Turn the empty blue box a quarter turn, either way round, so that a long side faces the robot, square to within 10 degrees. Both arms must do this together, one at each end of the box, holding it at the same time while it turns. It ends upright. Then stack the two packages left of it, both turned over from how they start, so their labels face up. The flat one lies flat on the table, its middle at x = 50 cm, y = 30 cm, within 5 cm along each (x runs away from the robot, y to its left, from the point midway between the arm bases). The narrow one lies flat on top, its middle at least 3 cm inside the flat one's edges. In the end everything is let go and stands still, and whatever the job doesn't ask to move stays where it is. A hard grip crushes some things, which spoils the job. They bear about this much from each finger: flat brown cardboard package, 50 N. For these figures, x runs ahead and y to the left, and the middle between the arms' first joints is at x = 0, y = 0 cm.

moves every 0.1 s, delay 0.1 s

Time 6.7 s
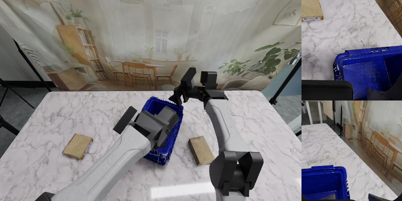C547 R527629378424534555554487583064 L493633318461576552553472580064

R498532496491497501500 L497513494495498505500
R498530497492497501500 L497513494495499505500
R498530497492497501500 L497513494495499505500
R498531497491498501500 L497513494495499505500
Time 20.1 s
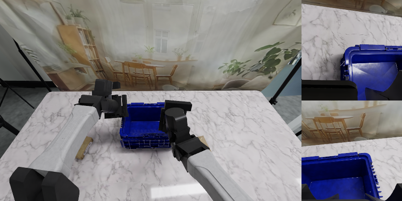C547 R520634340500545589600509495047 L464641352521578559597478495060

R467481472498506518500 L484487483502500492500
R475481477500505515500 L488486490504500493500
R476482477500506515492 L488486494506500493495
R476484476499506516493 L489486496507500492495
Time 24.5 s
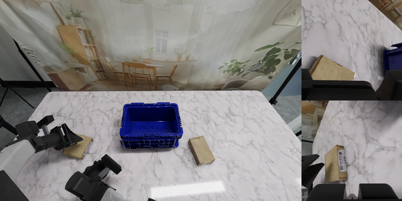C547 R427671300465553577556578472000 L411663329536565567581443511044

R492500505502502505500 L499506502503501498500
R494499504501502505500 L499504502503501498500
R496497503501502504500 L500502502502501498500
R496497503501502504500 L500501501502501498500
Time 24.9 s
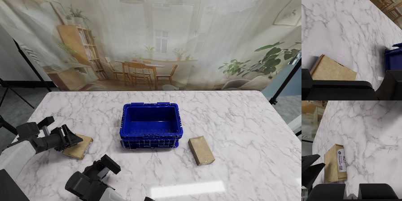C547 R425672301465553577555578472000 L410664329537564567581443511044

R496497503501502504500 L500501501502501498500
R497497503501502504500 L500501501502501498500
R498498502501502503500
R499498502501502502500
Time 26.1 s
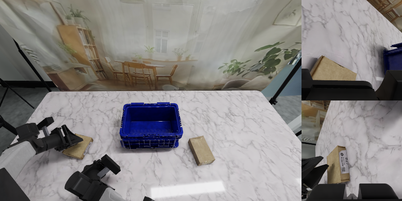C547 R425671302465550579552581472000 L410666330538562568580441509044

L498527502
L497518491
L495518480
L492518465496498502500
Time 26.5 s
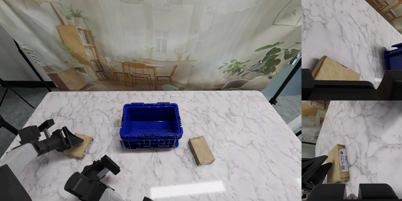C547 R424671302464550579552581472000 L410668330541558571579439504042

L490517451493497503500
L490518451490495503500
L489517448488495502500
L491517445487496502500
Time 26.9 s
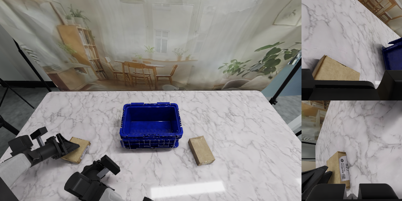C547 R424671302464550579552581472000 L407668323540553575580440500041

L493517444486496501500
L493517439486496500500
L495516437486497500500
L498516441486497499500
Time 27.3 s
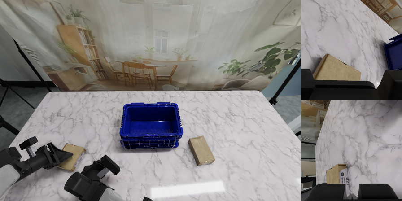C547 R424671302464550579552581472000 L402668312538553576581441501041

L501504456485498499500
L504491473485499499500
L493490488486499500500
L481490497488499501500
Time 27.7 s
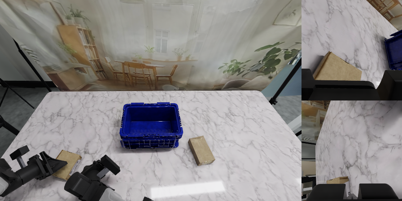C547 R424671302464550579552581472000 L400668302537557574580440506042

L476492503492499502500
L475496505494499501500
L480498502494499500500
L482497503495500500500
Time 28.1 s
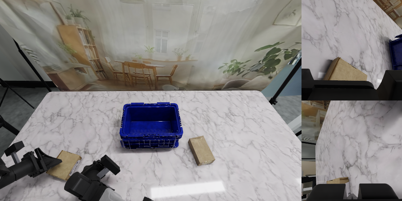C547 R424671302464550579552581472000 L393667305536559572580441509042

L484495503496500501500
L486494502496500502500
L488494502496499501500
L488495501496499501500
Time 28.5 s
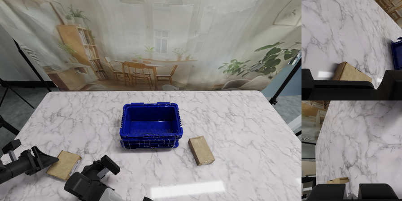C547 R424671302464550579552581472000 L389667306537560571580440509042

L488495501497499501500
L488495501497499502500
L489495501497500502500
L492494501497500502500
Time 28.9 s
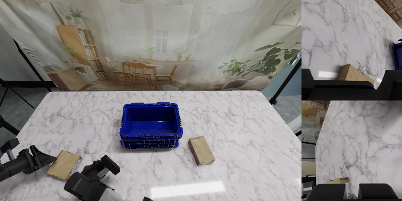C547 R424671302464550579552581472000 L386667307537560571580440509042

L494495500497500501500
L496495498497499501500
L496495498497499501500
L496494499497499502500
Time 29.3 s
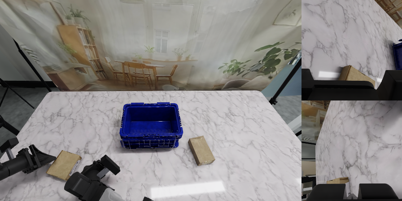C547 R424671302464550579552581472000 L386667308537560571580440509042

L496495499497499502500
L496495499497499502500
L497496499
L499497499
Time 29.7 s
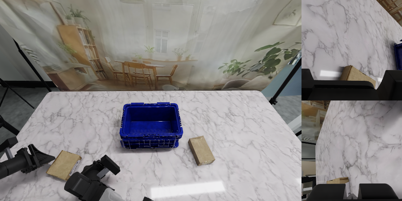C547 R424671302464550579552581472000 L385667307536562570580442511042

L501498500
L501498500
L501498501
L501498501
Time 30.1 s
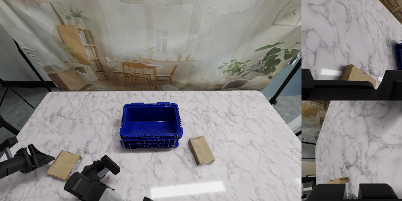C547 R424671302464550579552581472000 L385667307535563569580442512042

L501497501
L500497501
L500498501
L500498501
L500498501
L500498501
L500498501
L500498501
L499498500
L499498500
L500498500
L500498501
R493505508 L499506505
R486511515 L498514509501501500500
R482515519 L499521510
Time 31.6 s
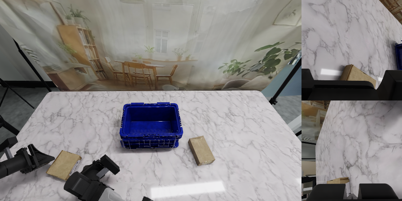C547 R421672303464550579551581472000 L384667307535563569580442512042

R483517519 L501529511
R486515516 L514528506
R485511513 L527528499498501497500
R489505508 L532523493497501496500
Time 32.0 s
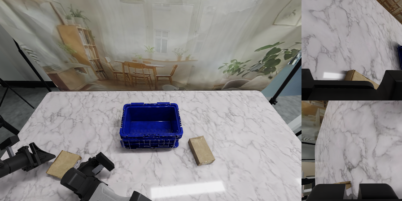C547 R416676308465549579550582472000 L385669310534562571582444510042

R493501504 L528511493
R496501507 L513501495501497501500
R494502512 L508501493501494500500
R490502516 L507505491500492497500
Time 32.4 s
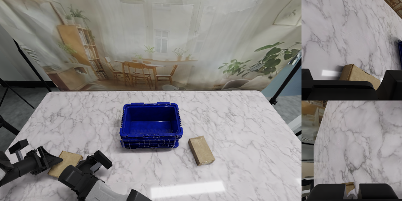C547 R414677310466550579551581471000 L391672308533563570582444511043

R488502515 L507507487499491496500
R489499510500497501500 L511507488498493495500
R490496503499496501500 L511506490498495496500
R492496498499496501500 L513495494499498497500
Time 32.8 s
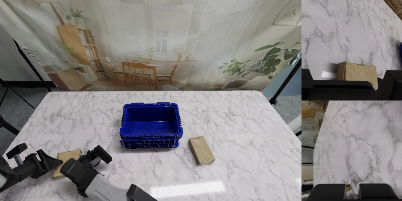C547 R412677316468550581551581470000 L392673305528563572581444517043

R493497497499496501500 L515486494500499497500
R493498496499496501500 L519476496500499497500
R494500496499496501500 L524471496499500495500
R495500496499496501500 L530474495497500493500
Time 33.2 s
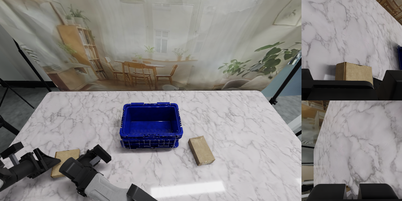C547 R412677317468550581551581470000 L392666305524562575583447518043

R495500497499496501500 L533478495495501491500
R497499498499496502500 L539484493492503490500
R499498498499496502500 L543489491489504490500
R501499498500496502500 L546493493488505490500
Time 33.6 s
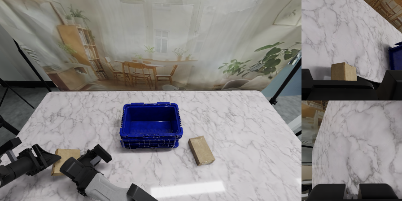C547 R413678317468551580552580470000 L398656305524561575583447516043

R502499497500497502500 L547496496486505490500
R502498496500497503500 L545501498486504490500
R502496496500497503500 L540506498485503491500
R501494496500497503500 L533509496486502492500
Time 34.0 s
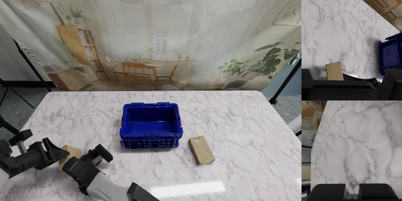C547 R414679318468551580552580470000 L410651307531564571583445513043

R502495496499497502500 L527510494486501493500
R506493496499497501500 L520507493488499494500
R510492498499497501500 L513503495490499495500
R516491499499497501500 L510494496492498496500
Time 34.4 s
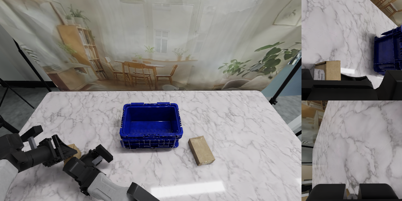C547 R413679318467549580551581471000 L417651308535567566581443514043

R521490499499497500500 L510484498494499497500
R528485490499497499500 L501483500495499505500
R532480483 L493484500496498513500
R535475476 L488491498497497520505
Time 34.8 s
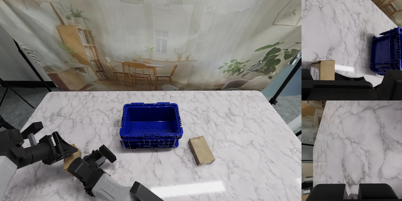C547 R418679315464551579551581471000 L418646309534569564581444517043

R533471473 L487499496496497522505
R531468473 L486506494496497524512
R526464471503500504500 L484512493496497525508
R515464481504500505500 L486515494497498519500
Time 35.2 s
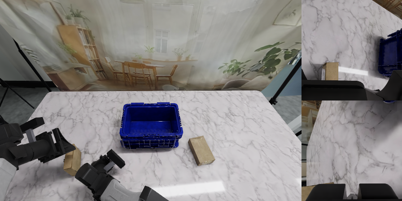C547 R430678307467555577556577469000 L416642308517575564590462520055

R513463484505501506500 L487517494497498518507
R515464487505502507500 L486517495498499518509
R521468486504503506500 L488516495498499518505
R515470490504503506500 L490512497498500514500
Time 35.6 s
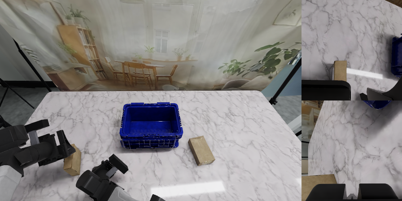C547 R434675301465555576557577470000 L413644306503577563595478523066

R511469492504503507500 L492512498499500512508
R510471493503503507500 L495513498499500511508
R511473493503503506500 L498515496498501510505
R511473493503503506500 L499513497498501510500
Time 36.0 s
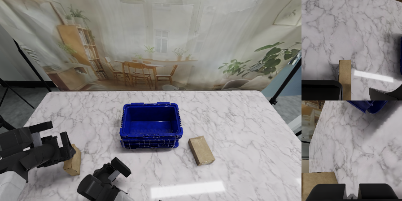C547 R437672298465554576556577471000 L412645305494577563596488524075

R511475493503503506500 L498512498499501509500
R512477493503502505500 L498512497498501509500
R511477493503502505500 L498512497498501508500
R510477495503503505500 L498512498498501508500
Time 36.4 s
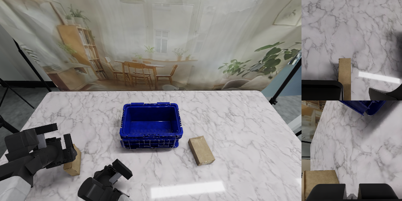C547 R439671295465554576556577471000 L413646304489576564597494524074

R508477497503503506500 L498512498498501506500
R507478498503503505500 L497511499498501504500
R507480499503503505500 L497510499498501503500
R507481500503503505500 L498510499498501503500
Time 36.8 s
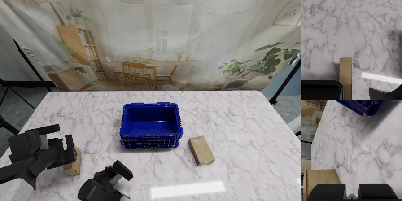C547 R439670294465554577556578471000 L413646304486576564597497524074

R507481499502502505500 L498511499498502502500
R507481500502502505500 L499509499498502502500
R504481500502502505500 L500506500
R501485502502502504500 L500504501
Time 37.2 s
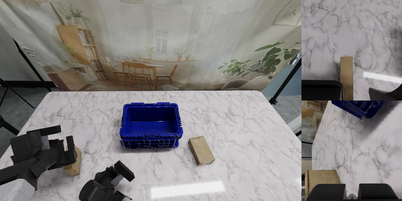C547 R441668294465553577554579471000 L413648303485576563597499524074

R500493501501501502500 L500503501
L500503500
R501504499 L500503500
R501503499 L500503500
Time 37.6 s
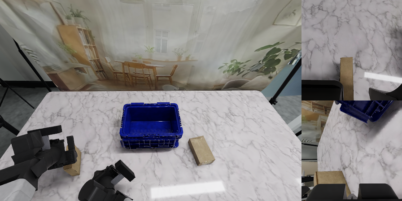C547 R441664294464550579551581472000 L413648304485576563597500523074

R500503499 L500503500
R500502499 L500503500
R500502499 L500502500
R500502500
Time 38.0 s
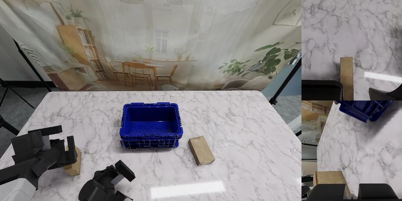C547 R441664294464550579551581472000 L413648304485576563597500523074

R500502500
R500502500
R500502500
hold
R500502500
R500502500
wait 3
L497509500500498500500
L494518500500497500500
L495518500500497500500
L495520500500497500495
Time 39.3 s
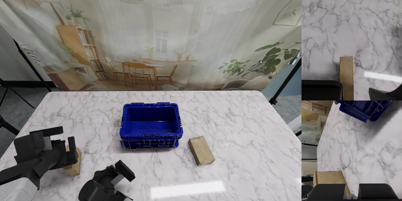C547 R441664294464550579551581472000 L413652303485577562597500523074

L494515503502497500495
L493514504503497501500
L494510503502497500500
L495508503502497500494
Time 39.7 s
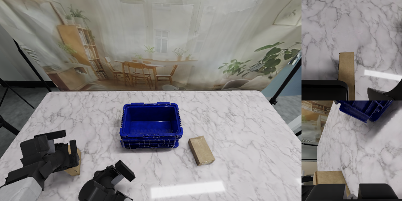C547 R441664294464550579551581472000 L412657303485578561597500523069

L495507503503497500494
L496509502502497500500
L497510501
L497509502
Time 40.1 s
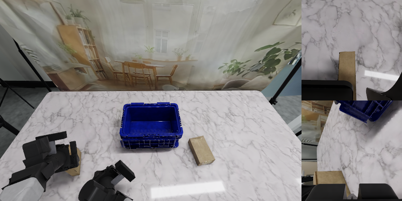C547 R441664294464550579551581472000 L412660303485578561597500524064

L497508502502498500500
L497506501502498500494
L497503501502498500494
L497501501502498500488
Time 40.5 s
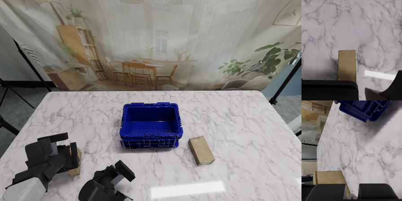C547 R441664294464551579552581472000 L412662304485578561597500524055

L497501501502498500488
L498501500501498500488
L499501500501498499488
L499500500501498499488
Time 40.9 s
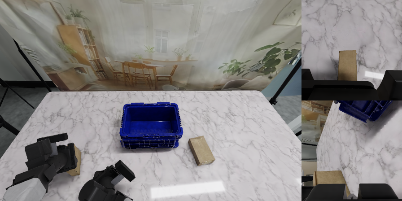C547 R441664294464551578552581471000 L411662304484577562597501524036

L499500500500499500488
L500499501500499500494
L500499500500500500488
L501499501500500500488
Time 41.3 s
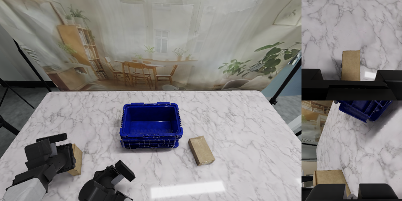C547 R441664294464551578552581471000 L411663304483577562597500526028

L501499501500500500494
L501499501500500500488
L501499501500500500494
L500499500500500500494
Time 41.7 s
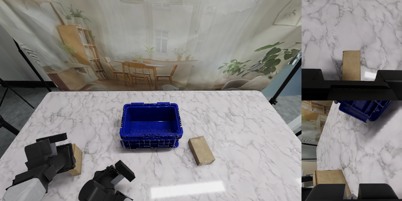C547 R441664294464551578552581471000 L411663304483577562596500526027

L500499500500500500494
L500499500500500500504
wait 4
R514498505501499500514 L500491502501502502500
R528497511501499499507 L501482504502504503500
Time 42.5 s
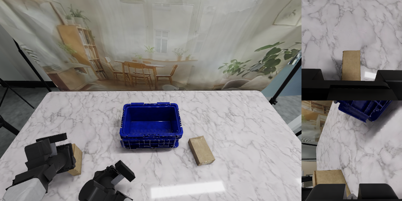C547 R441665294464551578552581471001 L411663304483577562596500526027

R540496514501498498506 L501474506502506505500
R534488512502498500495 L501474506502506505500
R529475509504497503509 L502476510504509508500
R528470506505495505505 L503482511505512511500
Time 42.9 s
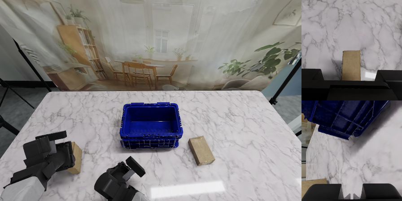C547 R453670299469556577557576468005 L411660305483576563597501524027

R536473504505494504500 L504485512506514513500
R528477504505495503500 L501486511506512511500
R529479504505496502505 L499486512507512512500
R530479501505495502505 L500489512507513513500
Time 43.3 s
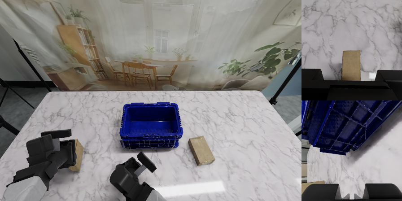C547 R463667301468555577558576470009 L412658307484574565599508515027

R539480499505494501500 L502490513508515515500
R530480501505495502500 L502491511507513512500
R530480500505495502500 L500490511508513513500
R531482497505494502500 L500488512509514513500
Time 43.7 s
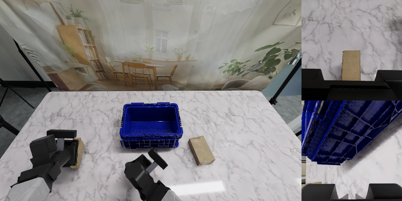C547 R474665303467556576560575471013 L412658310485571569599516505027

R539484494505494501500 L502489513509516515500
R530485496505496501500 L503489511508513512500
R529485496505495500508 L503488513508514512500
R531488493504494499508 L504488513509515512500
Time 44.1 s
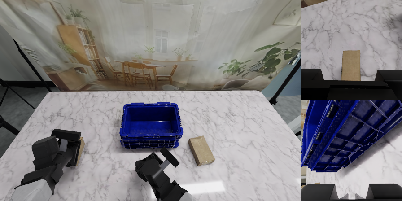C547 R485662303465555576560575473015 L412658311485567573597526497027

R542490491503493498505 L505489514510517514500
R534493492503495498500 L506490512508515511500
R532496490502494497500 L507489513509515511500
R532499487501493496505 L506488515510516512500
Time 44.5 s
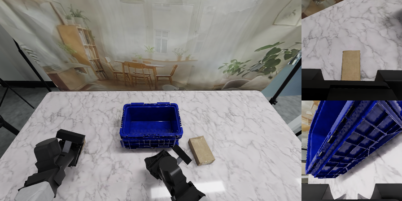C547 R496658305464552577561576477021 L412658313486563576593535488027

R542500487500493496505 L507490516510518513500
R533500489501495496500 L508490513508515511500
R530501488500493496500 L508490515509516511500
R530502487500491496500 L508491516509517512500
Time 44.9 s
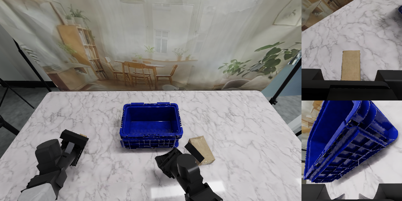C547 R508657305464553577563575478026 L412658316489559580588543480027

R541502489500492496500 L508494516508518513500
R530501490501494496500 L508495513507515511500
R525501489501492496508 L508498515507515511500
R526500491500491496508 L510500516507517512500
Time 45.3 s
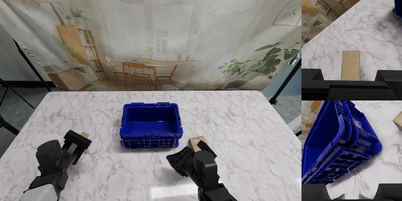C547 R520657306464554576565573479027 L413656319493553584581552474027

R537497497501492496505 L510501518507518513500
R527493499502494497500 L510499514506515511500
R522490504504492497500 L510497517507516511500
R523492507503491497500 L511497519507517512500
